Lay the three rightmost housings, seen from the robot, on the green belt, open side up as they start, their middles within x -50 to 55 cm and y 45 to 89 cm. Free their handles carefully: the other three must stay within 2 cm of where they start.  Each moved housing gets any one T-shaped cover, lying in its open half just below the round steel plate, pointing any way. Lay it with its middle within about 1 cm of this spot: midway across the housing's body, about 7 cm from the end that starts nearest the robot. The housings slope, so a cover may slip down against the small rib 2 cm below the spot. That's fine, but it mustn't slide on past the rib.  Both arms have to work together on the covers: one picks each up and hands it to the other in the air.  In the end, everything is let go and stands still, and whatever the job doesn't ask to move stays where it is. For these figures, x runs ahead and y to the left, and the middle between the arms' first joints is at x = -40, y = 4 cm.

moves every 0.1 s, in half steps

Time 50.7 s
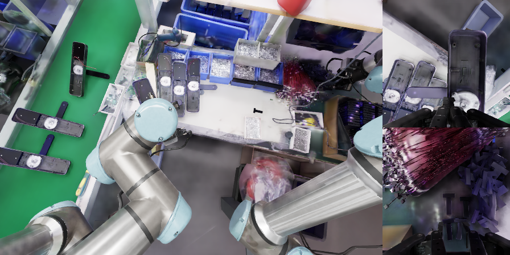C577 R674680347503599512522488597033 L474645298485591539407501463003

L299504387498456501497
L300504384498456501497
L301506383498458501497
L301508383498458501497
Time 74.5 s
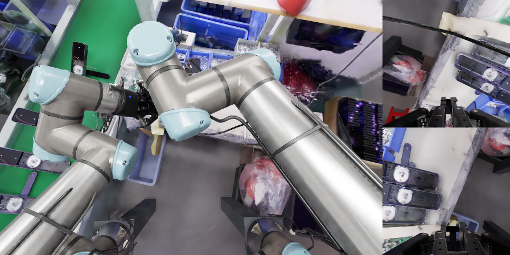C577 R485640296500600500519500402024 L478639295561578512481500598010

hold
hold
hold
hold
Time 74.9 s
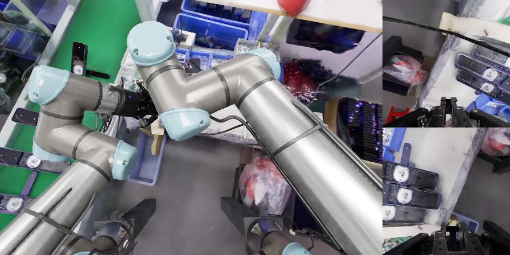C577 R485640296500600500519500402024 L478639295561578512481500598010

R502500499500500500514
R502500499500500500509
R502500499500500500509
R500500500500500500509 L500498500
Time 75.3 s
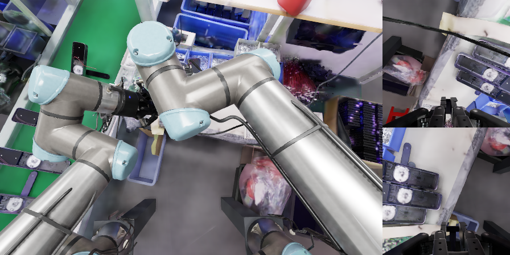C577 R485640296500600500519500402030 L478639295561578512481500598010

R528494502500500500509 L479478497
R555486506 L461456494500500503490
R601480501500520500500 L410458490501506510490
R637476494500542500500 L363464487501512520490
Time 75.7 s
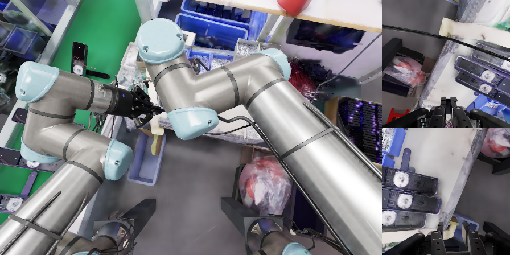C577 R489639297500600500519500402033 L475637294560579512481500598010

R656480480500568500500 L325488486500518528490
R664484471500588500500 L298510485501522536490
R665490462500600500500 L286526485501524538490
R664492458500608500500 L279536483501526541490
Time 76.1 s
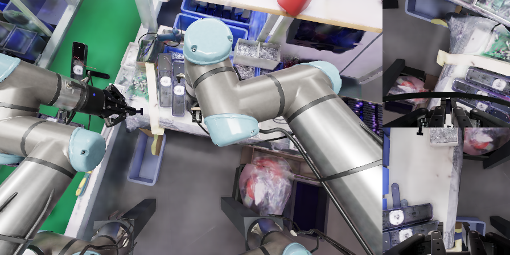C577 R510636294500600500484500401033 L450637293549587507490497599010

R663494457500612500500 L276540486499526543490
R663496457500614500500 L274542484499526543490
R661496455500614500500 L273544486499526543490
R661496455500614500500 L273544486499526543490
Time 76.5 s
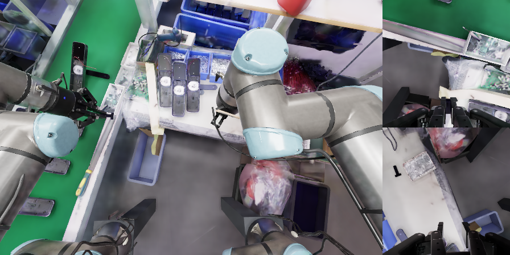C577 R530635289500600500441500419033 L423642291533594503501496600010

R661496455500614500500 L273546486499528543490
R661496455500614500500 L273546486499528543490
R663496457501614502500 L277558490498526541490
R664498458501614502500 L281568492500524540490
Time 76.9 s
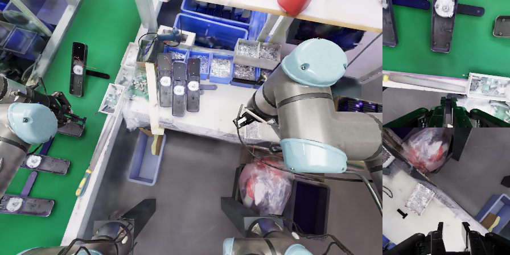C577 R550635284500600500410500456033 L395648289516599500513498599010

R665498462504614505500 L297596496499520533490
R666500467505614506500 L314618503499516527490
R670502474509614511500 L350624506500510518490
R670504481510614512500 L382626506499506511490
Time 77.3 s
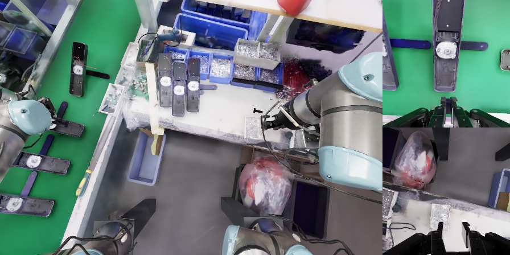C577 R570635280498600502400498502033 L373660290504600500520500598010

R674506489514612514500 L423594505500504506490
R676508495519612516500 L453564503
R679510501520612517500 L476536502
R681512504523612517500 L488518502
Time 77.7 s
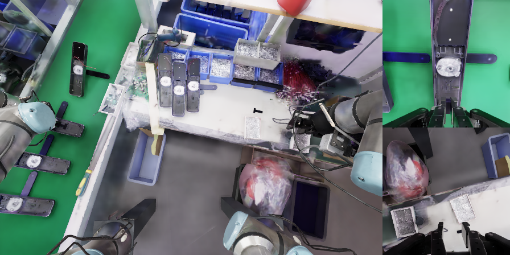C577 R591636280495599511412490547033 L365669290502600499521500598010

R683512505524610519500 L496510501
R684512507526610518500 L498504501
R684512507526610518500
R685512508526610518500
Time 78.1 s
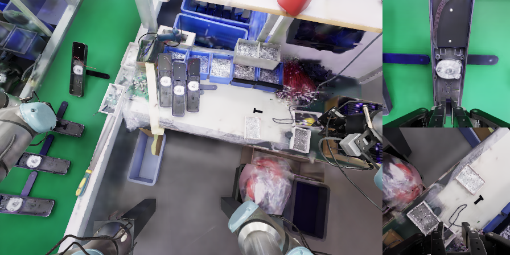C577 R613637281496597523444478580033 L365671290502600499522500598010

R685514508526610518500
R685514508527610519500 L503496500
R685524524524608519500 L503496500
R685536542523606517500
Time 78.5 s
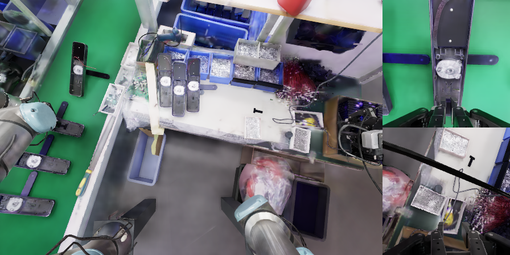C577 R635639282502594534487466593033 L365671290502600499521500598010

R658562584516584515500
R632584622508562512500
R599604654501538507500
R573618676494522505500
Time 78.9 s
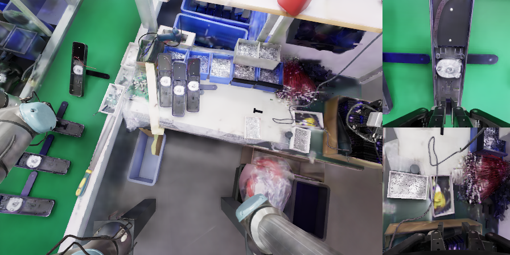C577 R651646292507593537515462591033 L365670290502600499521500598010

R561618689488510505500
R556616699481506506500
R560602706471502506500
R564588711462500508500
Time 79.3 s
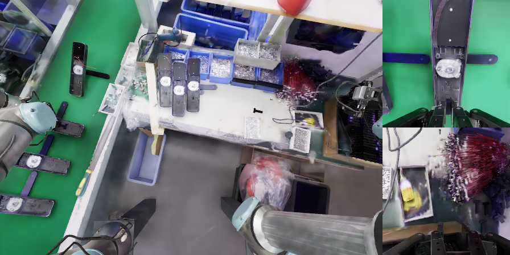C577 R660661318506595529520470593033 L365670290502600499522500598010

R543594705462498511500
R522602696465496514500
R493604658475494516500
R471604624485494516500
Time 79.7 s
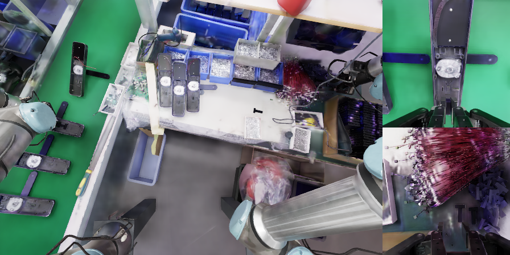C577 R664672341500599515520485597033 L365670290502600499522500598010

R471578580492496512500
R476552549496498508500
R485530526
R490516513
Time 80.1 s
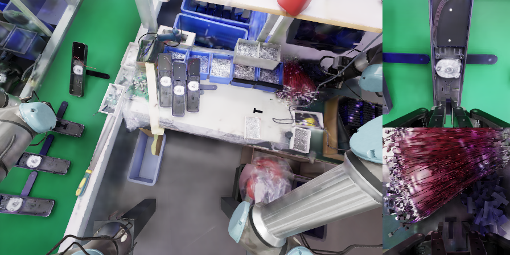C577 R662680349496599513519488597033 L365670290502600499522500598010

R495508507
R498504504
hold
hold
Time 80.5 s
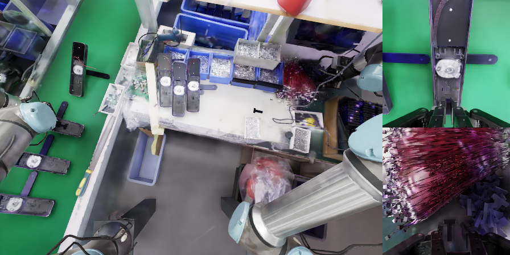C577 R661681349496599513519488597033 L365670290502600499522500598010

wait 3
R490518501488498502500 L491520502
R482536500478498505500 L481540506
R480548501475498505500 L477552507
R482556500478500505500 L474560506
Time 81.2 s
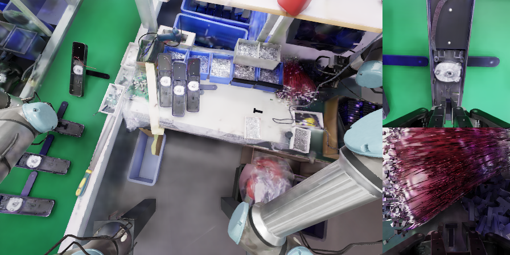C577 R659684350494600506519495598033 L363674291502600499521500598010

R487544500484500503500 L480546504
R492532499491500502500 L486532502
R494518500 L493518501
R497510500 L497510500
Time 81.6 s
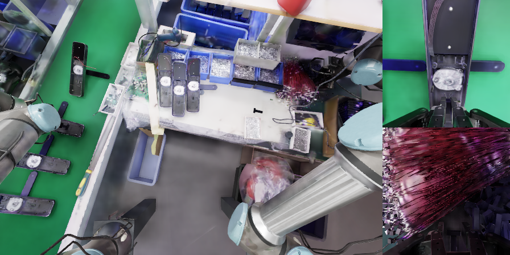C577 R658688350493600502519500598033 L361678291502600499521500598010

R500504500 L499506498
hold
hold
hold
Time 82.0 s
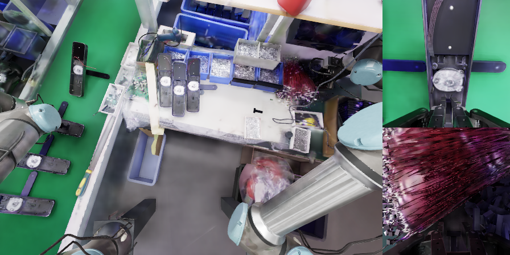C577 R658689350493600501519500598033 L361679291502600499522500598010

R500502500 L500500500
R500504500 L498502501
R500506500 L498502501500498500490
R500506500 L497504503
R500508500 L497506503
R500508500 L497506503
R499508498 L497504503
